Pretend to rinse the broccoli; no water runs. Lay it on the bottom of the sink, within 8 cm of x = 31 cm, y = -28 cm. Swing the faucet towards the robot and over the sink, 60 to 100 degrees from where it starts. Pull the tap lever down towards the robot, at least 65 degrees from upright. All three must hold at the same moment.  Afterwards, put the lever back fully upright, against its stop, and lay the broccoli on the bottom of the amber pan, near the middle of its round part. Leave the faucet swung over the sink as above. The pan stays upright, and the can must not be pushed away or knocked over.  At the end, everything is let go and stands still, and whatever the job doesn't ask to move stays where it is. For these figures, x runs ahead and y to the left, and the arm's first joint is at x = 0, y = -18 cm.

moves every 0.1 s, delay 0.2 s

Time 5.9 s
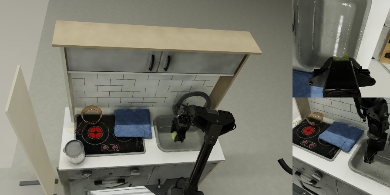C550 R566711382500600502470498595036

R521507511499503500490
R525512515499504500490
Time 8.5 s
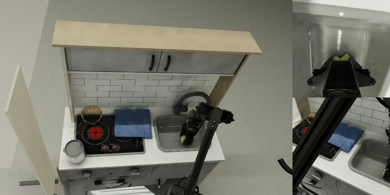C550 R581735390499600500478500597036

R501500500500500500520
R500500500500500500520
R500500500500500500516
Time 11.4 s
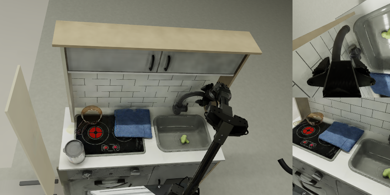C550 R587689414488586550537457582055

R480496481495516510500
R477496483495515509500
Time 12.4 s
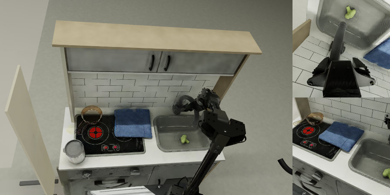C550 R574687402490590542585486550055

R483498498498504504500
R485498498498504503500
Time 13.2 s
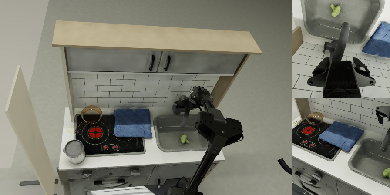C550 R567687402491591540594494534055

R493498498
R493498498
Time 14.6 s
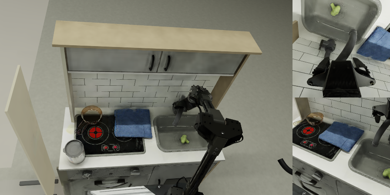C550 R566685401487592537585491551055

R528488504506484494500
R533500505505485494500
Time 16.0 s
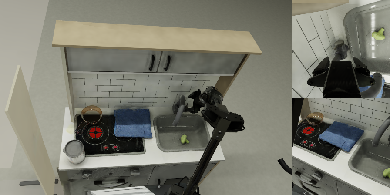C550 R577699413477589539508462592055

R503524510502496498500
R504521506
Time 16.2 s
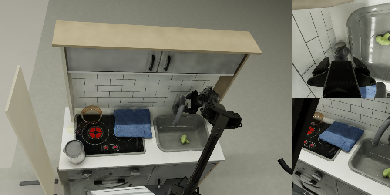C550 R577704416477589539502461592055

R505519503502500499500
R505516498503499499500
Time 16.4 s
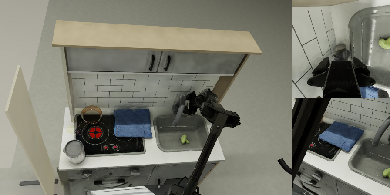C550 R577707417477589539500460592055

R505515493504499499500
R507512488505500499500
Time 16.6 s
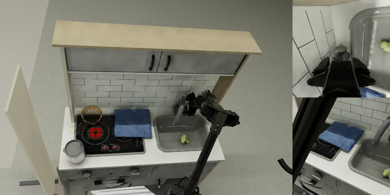C550 R577709418477588542498457590055

R508511484506501500500
R508510483510500500500
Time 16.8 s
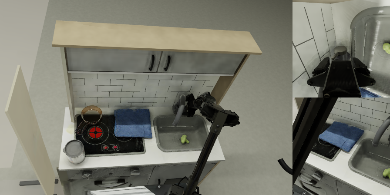C550 R576711416476586545496453588055

R508513481512500500500
R508517482512500500500
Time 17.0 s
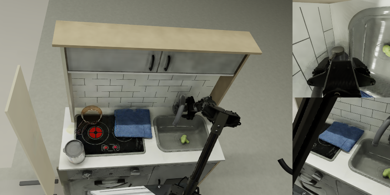C550 R577711415475581553495444583055

R509519485513501499500
R507521489513501500500
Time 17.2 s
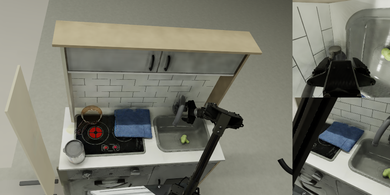C550 R577712413473574561493435576055

R508525490512500501500
R508523491507501502500
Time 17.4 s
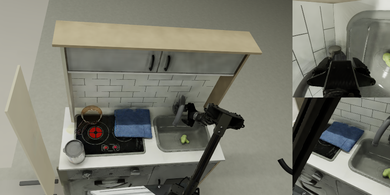C550 R577713412473565571491425566055

R507521490501503502500
R507513487500503501500
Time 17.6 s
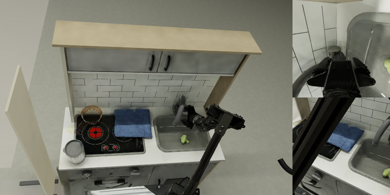C550 R577716412471559575491420559055

R506509483
R507508483498502501500
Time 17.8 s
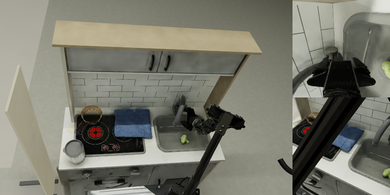C550 R577716411471557577492418557055

R508507486498503500500
R509506489
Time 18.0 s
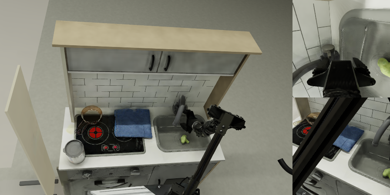C550 R576718408470558576493419559055

R508506490500502500500
R507507490
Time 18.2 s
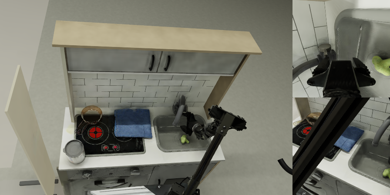C550 R577719406471558576493420559055

R507507491
R506507493
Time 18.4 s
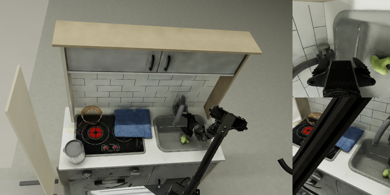C550 R577719405470557577493419558055

R505506495
R505505496
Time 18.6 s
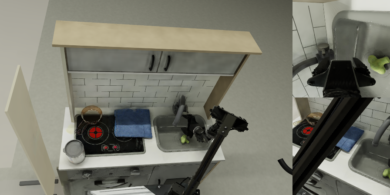C550 R578719405471557577493419558055

R505506496
R505506496
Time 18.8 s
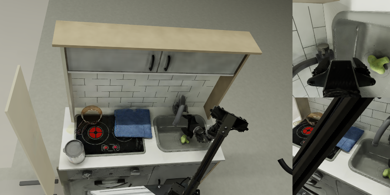C550 R578719404471557577493419558055

R505506496
R503504497
R502502498
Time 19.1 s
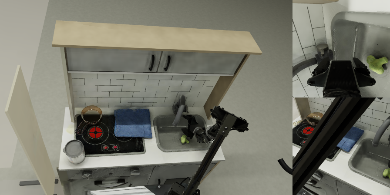C550 R578720404471557577493419558055

hold
hold
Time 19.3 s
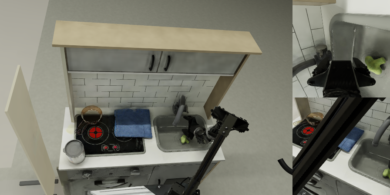C550 R579720404472558577494419558055

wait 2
R499502502501500500474
R498503504501500500474
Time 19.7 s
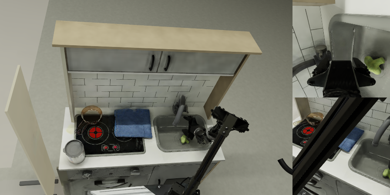C550 R579720403472558577494419559055

R498503506501500500486
R497502508
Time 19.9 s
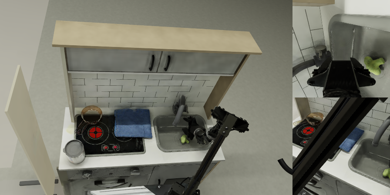C550 R579721403472558577494419559031

R497500510
R496498512
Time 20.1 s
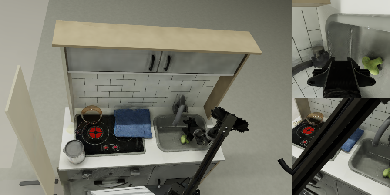C550 R579722403473558577496419559030

R495495516
R494492519
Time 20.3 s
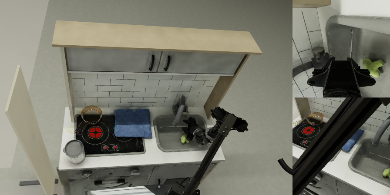C550 R579722405473557578495419558030

R495489516497500500500
R495486513493500500500
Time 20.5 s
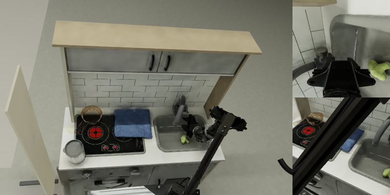C550 R579721408473556578496418557030

R497482510490499498500
R499476512489500497500
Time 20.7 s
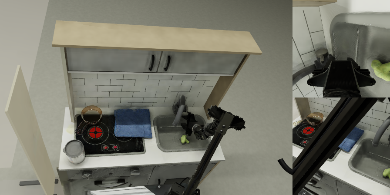C550 R577722409472562573498423564030

R500475513488501497500
R499476515487500497500
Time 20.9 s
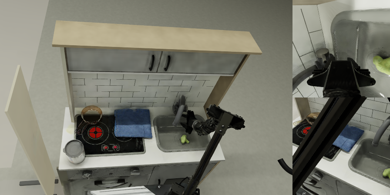C550 R578719409472570566498431572030

R499477519489500496500
R498478522492500496500
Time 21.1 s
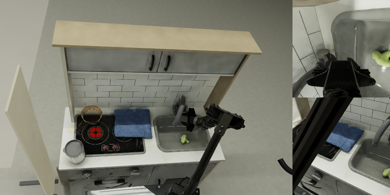C550 R578717409473578556500442582030

R496482520495500497500
R496485519497499498500
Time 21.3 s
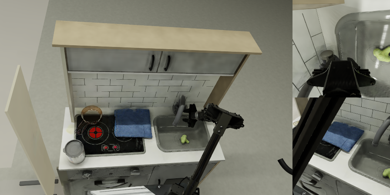C550 R579715412476584548499450587030

R497490512
R497492509
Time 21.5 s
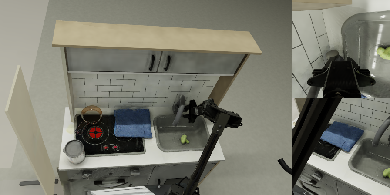C550 R579713414476586545499453588030

R498494498499499498500
R500495492496498498500
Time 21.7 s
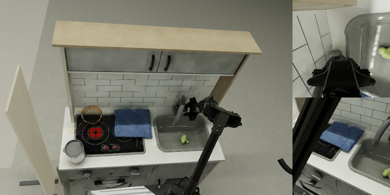C550 R579712415477586545498453588029

R500495490496498498500
R501494491498499498500
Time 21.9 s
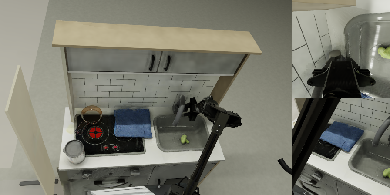C550 R579712414477588542496456590029

R501493492498499499500
R501494496
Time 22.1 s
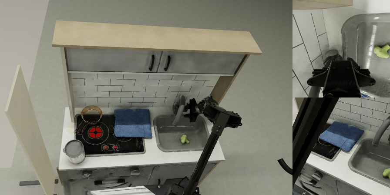C550 R579712412477589540495458590029

R501494497499500499500
R501495494
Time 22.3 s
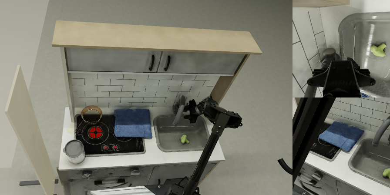C550 R578712411477589538493459591029

R501495494499500499500
R503494495498500498500
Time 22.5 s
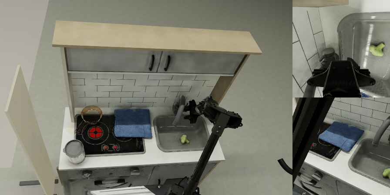C550 R578712409477590537493461592029

R503494496
R501494499
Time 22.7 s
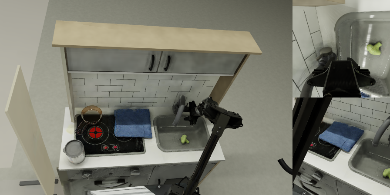C550 R579712408478591535492463592029

R501494501
R501495502
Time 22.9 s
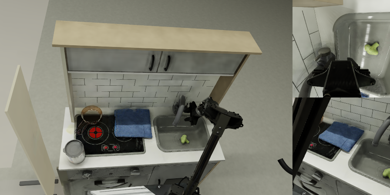C550 R579712407478591534492463593029

R501495502
R501494501
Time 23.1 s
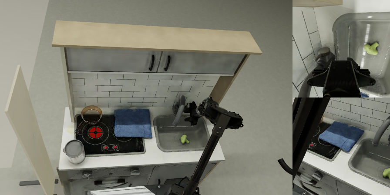C550 R579712407478591534492463593029

R501495501
R501498501
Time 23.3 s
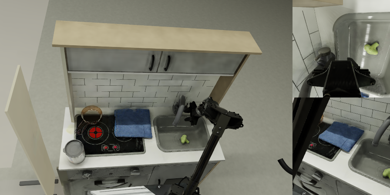C550 R579711407478591535492463592029

hold
hold
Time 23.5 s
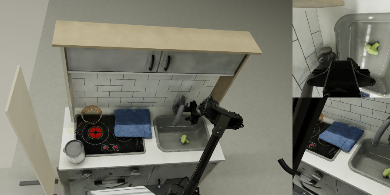C550 R579711407479591535492462592029

R500506491495497497526
R500510483490494493526
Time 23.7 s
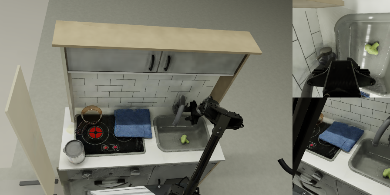C550 R579711407479591535492462592029

R499513480488492491514
R497514479488491491500
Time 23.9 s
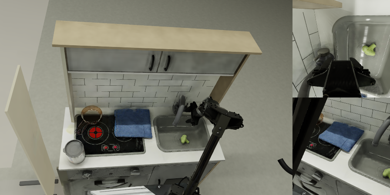C550 R581713404483594528488470594053

R496516480487491491500
R494518481487491491500
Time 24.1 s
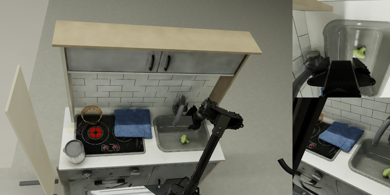C550 R582715399489597520481479596054

R494523484489492492500
R494529485490493495500
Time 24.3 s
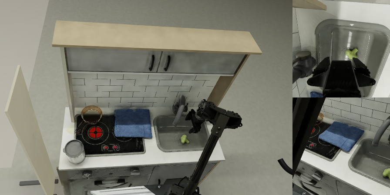C550 R582717396496599512475488596054

R494523490494496498500
R495520496498498500500
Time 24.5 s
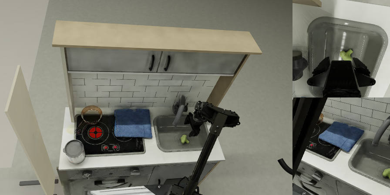C550 R582722392500600504470496595054

R497520500
R497520499
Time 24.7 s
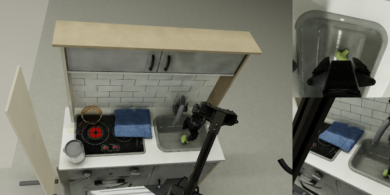C550 R581725391500600502470498595054

R497518500
R497514500
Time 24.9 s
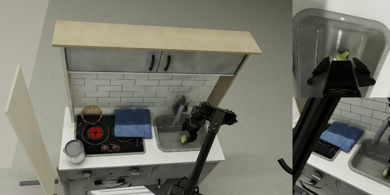C550 R581729390500600501470499595054

R498510501
R498509502
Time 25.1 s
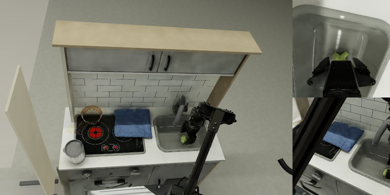C550 R581731390500600500470500595054

R498510502
R498511502
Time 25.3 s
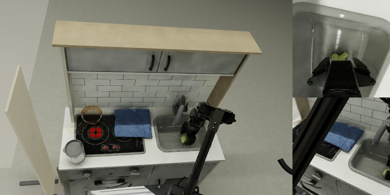C550 R581732390499600500470500595054

R498511502
R498509503
